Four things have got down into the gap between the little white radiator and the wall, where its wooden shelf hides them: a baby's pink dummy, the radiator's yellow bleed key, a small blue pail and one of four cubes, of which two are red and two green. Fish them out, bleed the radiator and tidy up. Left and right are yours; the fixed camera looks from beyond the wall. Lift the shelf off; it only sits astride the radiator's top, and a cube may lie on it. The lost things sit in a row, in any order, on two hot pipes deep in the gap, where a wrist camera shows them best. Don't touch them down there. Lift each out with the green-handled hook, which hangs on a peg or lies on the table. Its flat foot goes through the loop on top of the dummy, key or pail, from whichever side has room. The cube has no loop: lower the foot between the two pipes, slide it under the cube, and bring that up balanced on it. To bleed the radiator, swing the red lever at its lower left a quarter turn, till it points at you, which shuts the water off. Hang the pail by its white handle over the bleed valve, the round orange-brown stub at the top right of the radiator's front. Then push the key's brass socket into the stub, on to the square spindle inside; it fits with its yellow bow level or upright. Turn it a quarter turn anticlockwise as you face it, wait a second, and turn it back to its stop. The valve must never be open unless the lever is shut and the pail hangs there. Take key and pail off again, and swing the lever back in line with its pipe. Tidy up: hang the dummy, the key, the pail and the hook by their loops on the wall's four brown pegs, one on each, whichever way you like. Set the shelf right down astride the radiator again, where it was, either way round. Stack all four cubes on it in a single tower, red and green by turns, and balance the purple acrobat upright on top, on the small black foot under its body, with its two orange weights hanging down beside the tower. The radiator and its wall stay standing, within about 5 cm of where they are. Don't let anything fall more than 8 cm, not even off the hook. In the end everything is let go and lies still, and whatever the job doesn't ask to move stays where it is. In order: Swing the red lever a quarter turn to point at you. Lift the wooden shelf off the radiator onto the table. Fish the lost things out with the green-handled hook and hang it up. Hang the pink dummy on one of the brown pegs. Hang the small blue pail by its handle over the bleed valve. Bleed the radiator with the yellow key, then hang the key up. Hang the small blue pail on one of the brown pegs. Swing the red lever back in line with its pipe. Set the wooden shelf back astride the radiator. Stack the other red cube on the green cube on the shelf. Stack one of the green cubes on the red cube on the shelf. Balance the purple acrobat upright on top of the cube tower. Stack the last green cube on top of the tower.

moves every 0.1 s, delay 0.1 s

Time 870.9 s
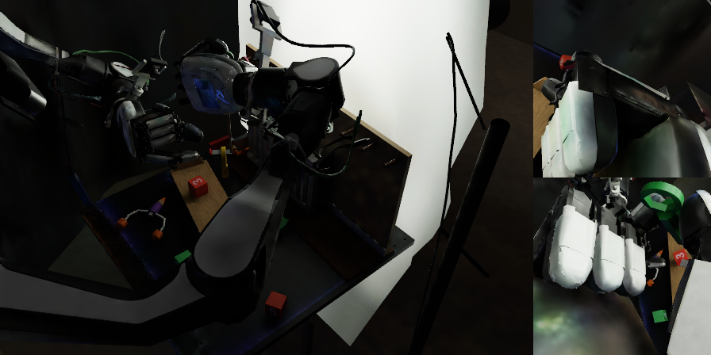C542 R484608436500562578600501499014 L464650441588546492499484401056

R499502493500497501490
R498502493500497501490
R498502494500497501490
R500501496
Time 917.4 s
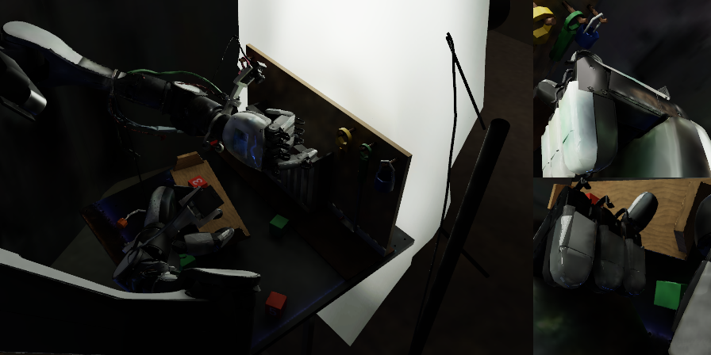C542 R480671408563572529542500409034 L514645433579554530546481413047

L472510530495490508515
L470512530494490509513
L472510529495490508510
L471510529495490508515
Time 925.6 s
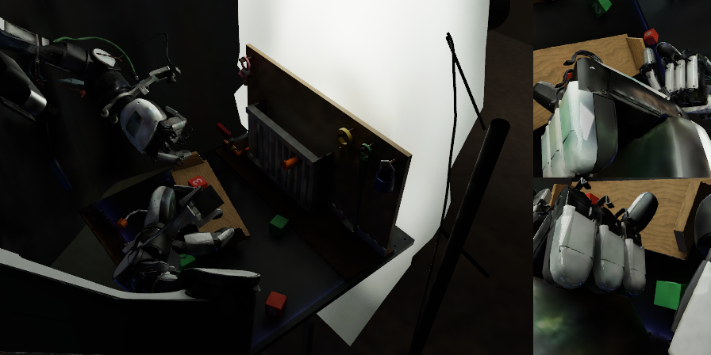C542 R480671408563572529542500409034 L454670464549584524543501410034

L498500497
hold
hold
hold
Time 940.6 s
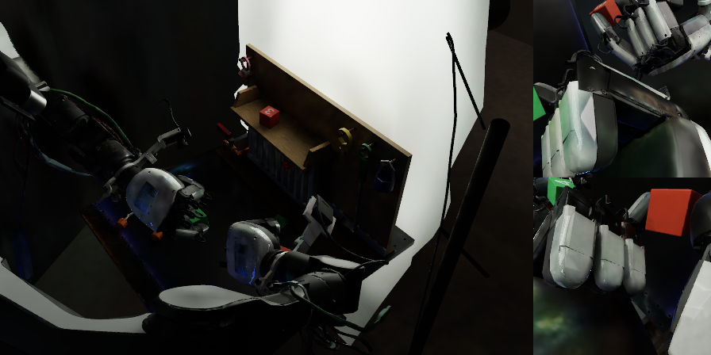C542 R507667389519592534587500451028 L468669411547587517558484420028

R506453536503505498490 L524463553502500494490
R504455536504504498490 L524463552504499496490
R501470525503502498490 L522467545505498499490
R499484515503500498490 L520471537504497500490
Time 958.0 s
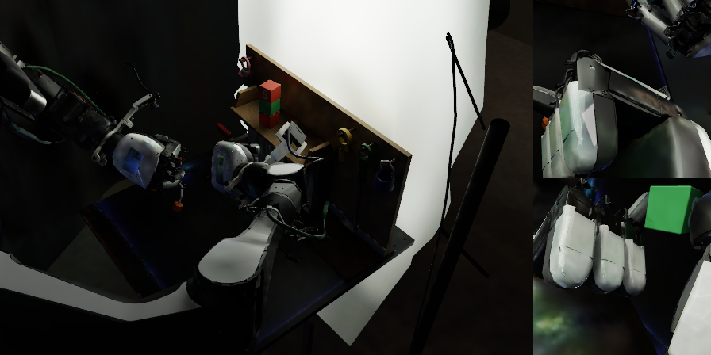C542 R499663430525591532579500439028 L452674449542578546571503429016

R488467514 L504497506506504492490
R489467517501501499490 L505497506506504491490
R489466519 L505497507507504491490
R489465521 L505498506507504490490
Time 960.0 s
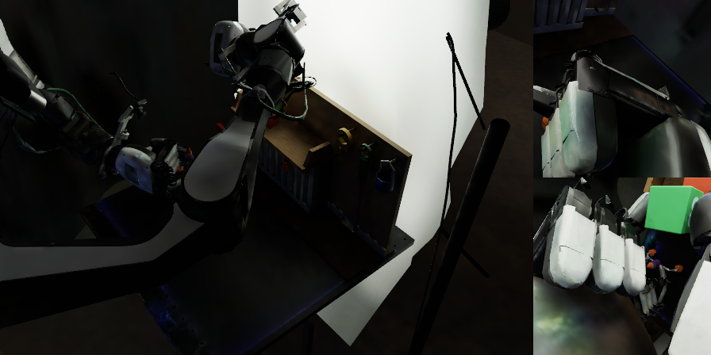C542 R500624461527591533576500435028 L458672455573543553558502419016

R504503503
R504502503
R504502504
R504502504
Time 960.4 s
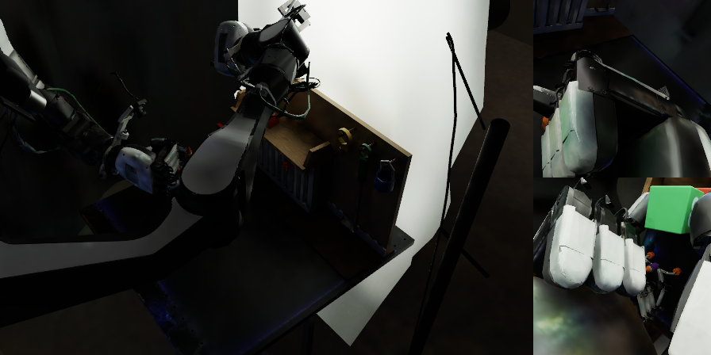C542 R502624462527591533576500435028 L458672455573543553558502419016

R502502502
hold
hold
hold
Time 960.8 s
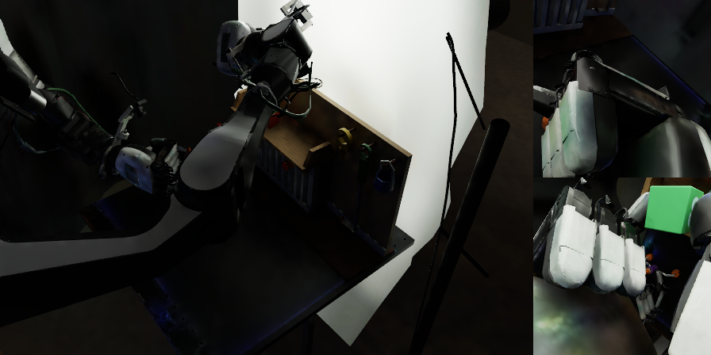C542 R503625463527591532576500435028 L458672455573543553558502419016

hold
R501503499500501500490
R503506498501502500490
R502507497
R502508496
R502505498
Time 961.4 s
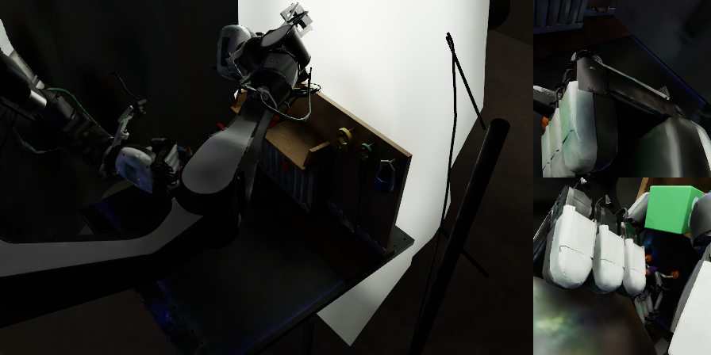C542 R503627462527591533575501434028 L458672455573543553558502419016

R501502499
R501500500501500500523
R501499500501500500523
R501500499500500500519
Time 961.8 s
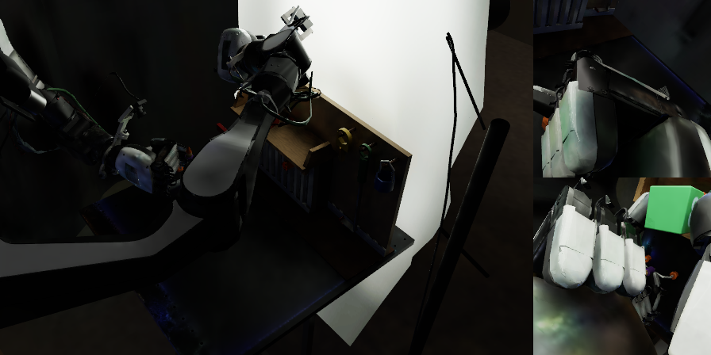C542 R503627462527590533576501434031 L458672455573543553558502419016

R501500499500501500511
R500500499500500500508
R500500500500500499506
R500500500500500500505
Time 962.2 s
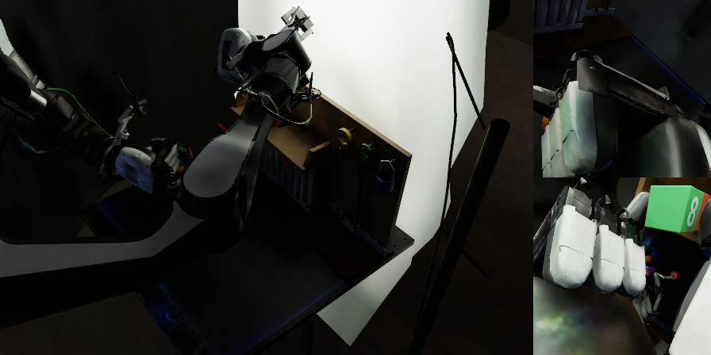C542 R503627462527590533575501434040 L458672455573543553558502419016

R500500500500500500505
R500500500500500500505
R500500500500500500505
R500500500500500500505
R495487496
R489475492
R489473489 L506486501500500499490
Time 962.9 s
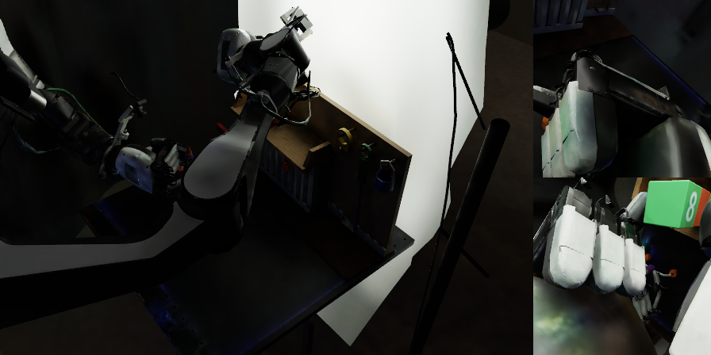C542 R502626461528591531575500434041 L458672455573543553558502419016

R491479487 L513473501
R495488486 L515467503502499497490
R502502477500500499505 L513468505503499497490
R506512469500500500505 L512471504
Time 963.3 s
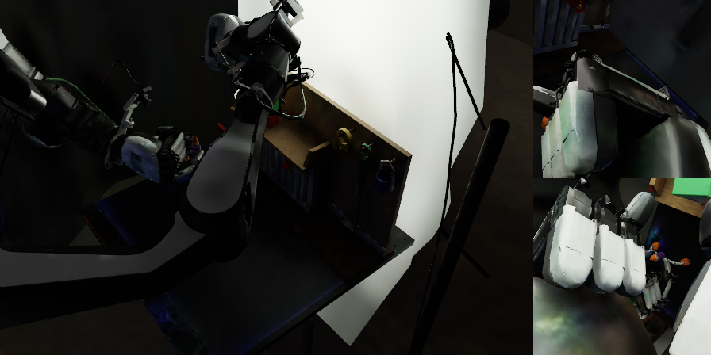C542 R498619456527590533576501435041 L463663455574542553559500419016

R509518463 L513469503
R509514474 L508478503
R509513473500502500505 L508478504502498498490
R508513470500501500505 L510476503
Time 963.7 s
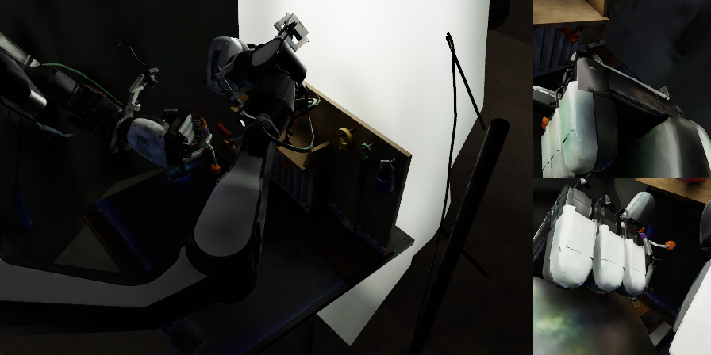C542 R500624446528590533575501434042 L468654455574541553559500419016

R507516463 L514470502
R508512474 L509478502
R508512473499501500505 L508479503502499497490
R506512470500500500505 L510477502
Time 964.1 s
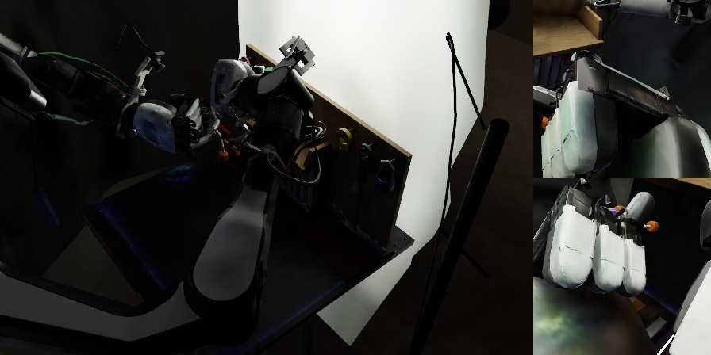C542 R502629435528590533575500434042 L472645455573541554559500420016

R505515464 L514470502
R507513473 L509478502502499498490
R508512473 L510478502502499497490
R507513470 L512477501
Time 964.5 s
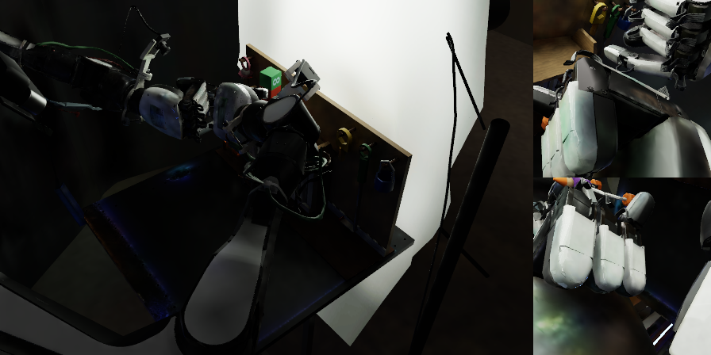C542 R503633425528590533576500435042 L476637455574540554559499420016

R507516463 L516470500
R507512473 L511479500502499497490
R507511473498501501500 L512477501503499497490
R506512471 L515473500
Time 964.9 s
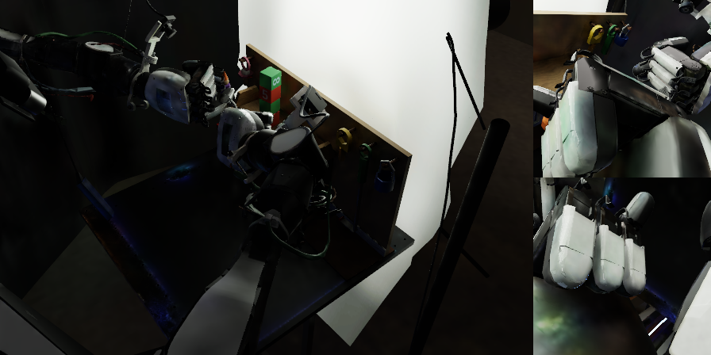C542 R505637415528590532576500435042 L480628455574539555560498420016

R505513470 L516468500502500497490
R506510477 L517467500502500496490
R504506486 L518467498
R501503493 L517470498502500497490
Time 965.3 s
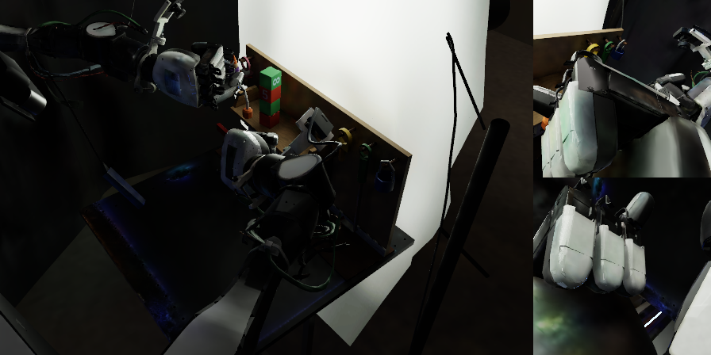C542 R507641406528591532576500435042 L485619455574540555561497420016

R499502497 L519479502503500497490
L521490507
L521499510
L519503509
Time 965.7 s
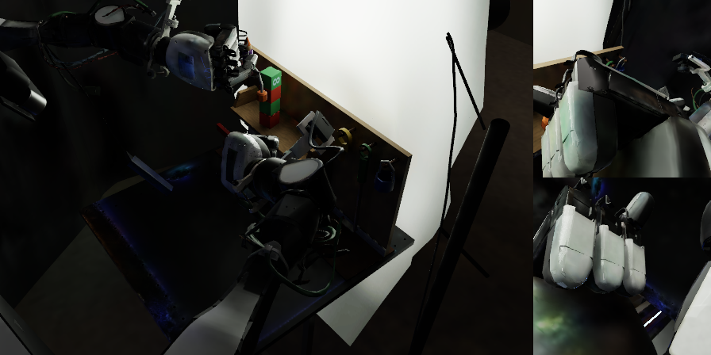C542 R507641405527591532576500435042 L491612457574536556561498421016

L516506506
L510505502
L508503502
L508503503
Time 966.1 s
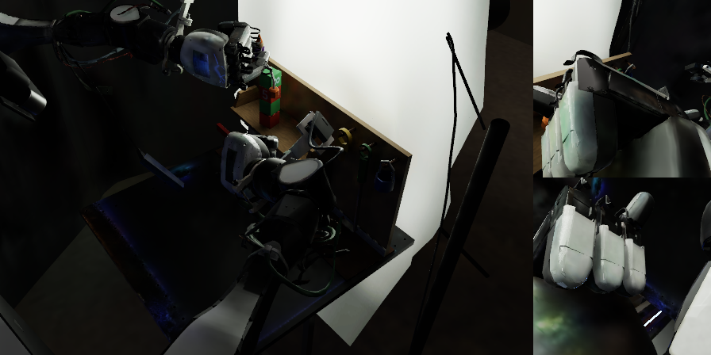C542 R507641405527591532576500435042 L496613460574536556561498421016

L508503504
L508503504
L507502503
L507502503
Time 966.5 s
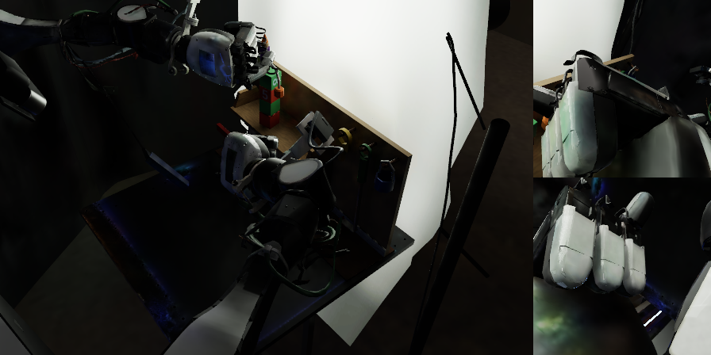C542 R507642405527591532576500435042 L499613462574536556561498421016

L506502502
L504502501
L502501500
hold
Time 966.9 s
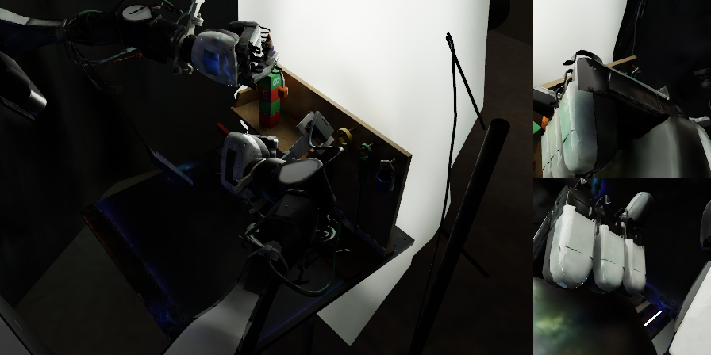C542 R507642405527591532576500435043 L500614462574536556561498421016

hold
hold
L501502500
L501504501
L501505501499500500490
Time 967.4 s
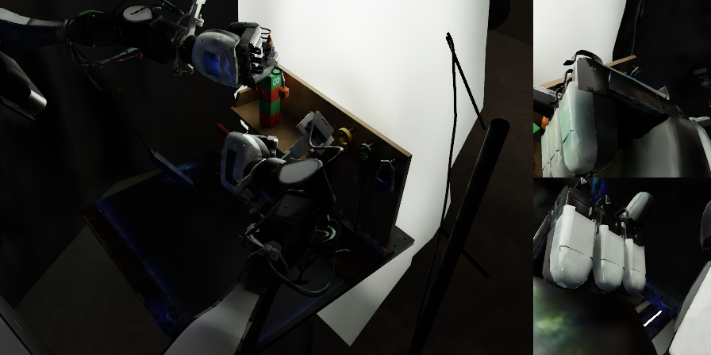C542 R507642405527591532576500435043 L500614462575536556561498421016

L501506501
L501506500
L501506499
L500503499
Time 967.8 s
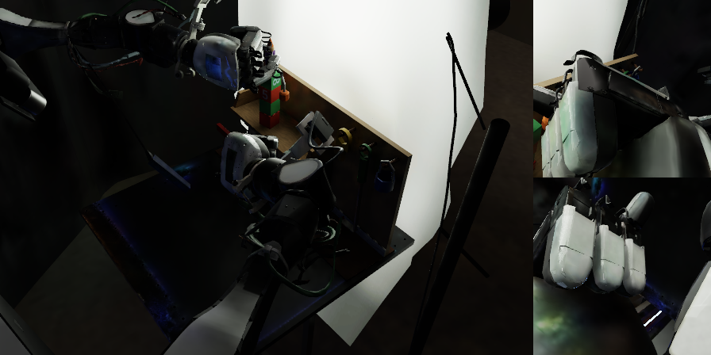C542 R507642405527591532576500435043 L501616462575536556561497421016

hold
L500501500499500500524
L500501501499500500524
L500501500499500500518
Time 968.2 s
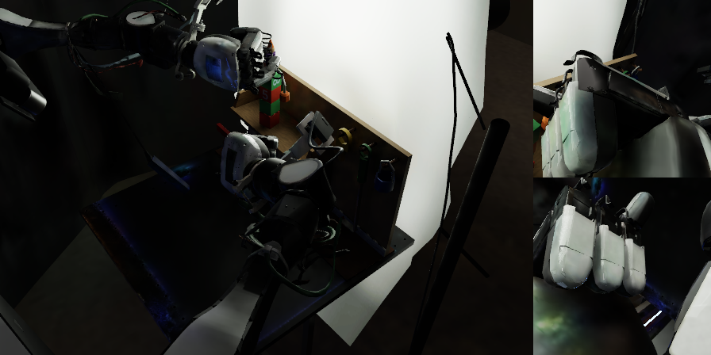C542 R507642405527591532576500435043 L501616462575536556561497421020

L500501501500499500511
L500500500500500500508
L500500500500500500506
L500499500500500500505
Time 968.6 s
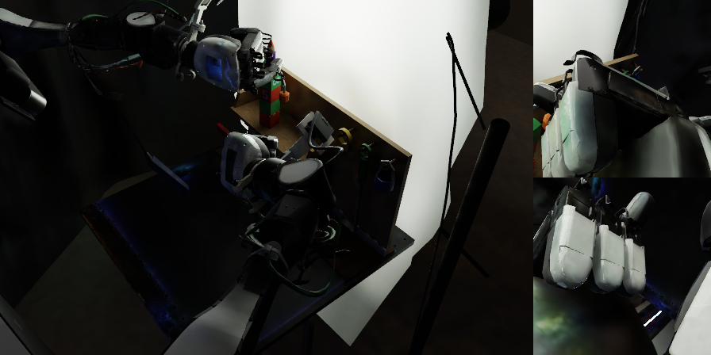C542 R507642405527591532576500435043 L501617462574537556561496421030

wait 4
L492497496
L485493492
L480491488
L478491491
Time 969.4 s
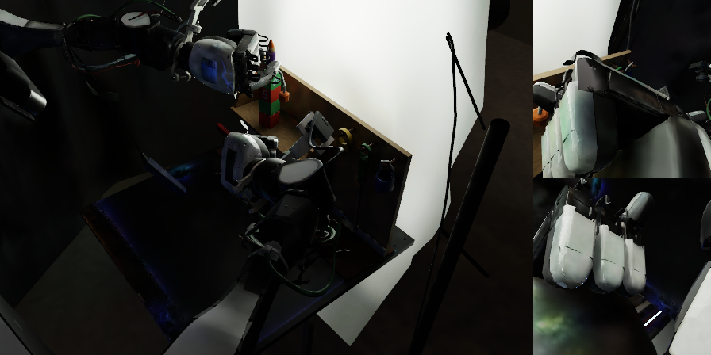C542 R507642405527591532576500435043 L499616458575537554560497420031

L472493499
L469494503
L471496507
L474497509
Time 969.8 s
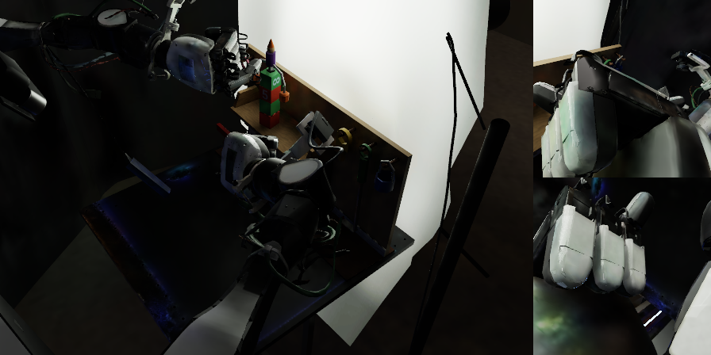C542 R507642405527591532576500435043 L490613456575537555560497420031

L479497508
L482498507
L485498506
L488499504
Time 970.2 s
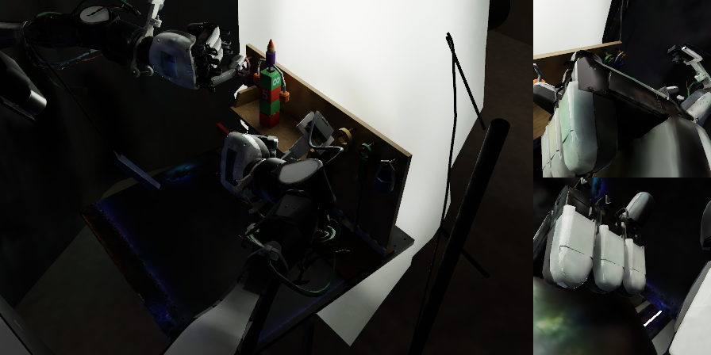C542 R507642405527591532576500435043 L483612458575537555560497420031

L490499504
L492499503
L492499503
L491498502
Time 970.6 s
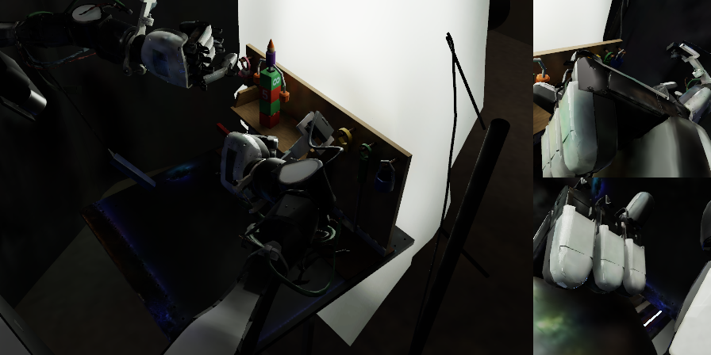C542 R507642405527591532576500435043 L480612459575537555561497421031

L493499502
L496499502
L498500502
hold
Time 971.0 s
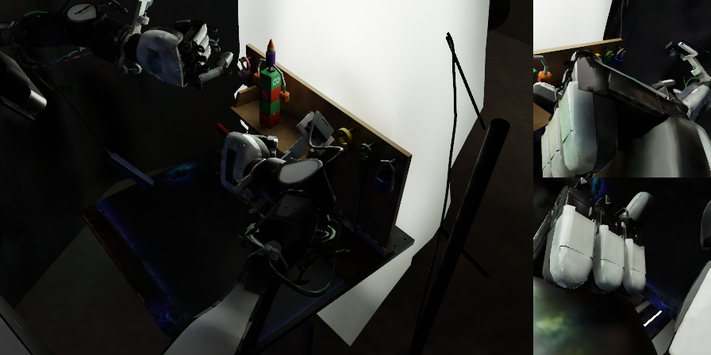C542 R507642405527591532576500435043 L478612459575537556561497421031

hold
hold
hold
hold
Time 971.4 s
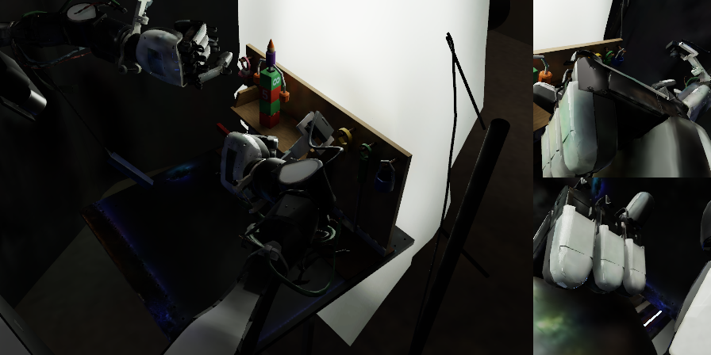C542 R507642405527591532576500435043 L478612459574537556561497421031

hold
hold
hold
hold
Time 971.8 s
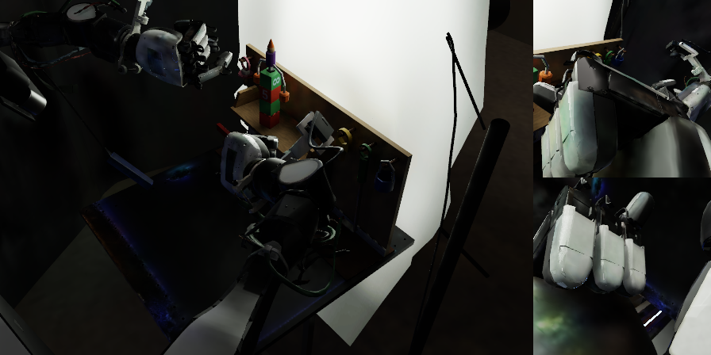C542 R507642405527591532576500435043 L478612459574537556561497421031

hold
hold
hold
hold
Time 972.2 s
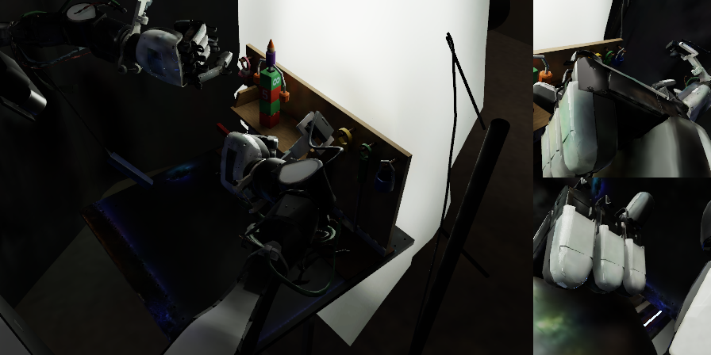C542 R507642405527591532576500435043 L478612459574537556561497421031

done
